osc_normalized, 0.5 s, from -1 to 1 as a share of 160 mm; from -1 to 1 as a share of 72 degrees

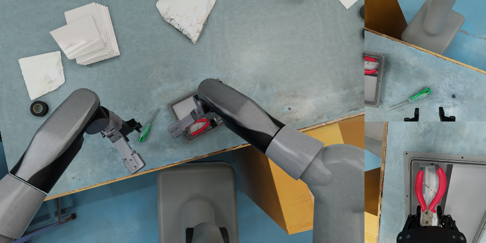R 438 -19 39, -15 -7 -99, 86 48 -17, 33. L 390 251 115, -20 -17 -96, -59 81 -3, 42. Camera 381 81 908, 6 0 -100, -2 -100 0

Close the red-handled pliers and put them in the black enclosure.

[-0.002, 0.002, -0.001, 0.002, -0.007, -0.005, -0.32, 0.000, 0.000, 0.000, 0.000, 0.000, 0.000, -0.26]
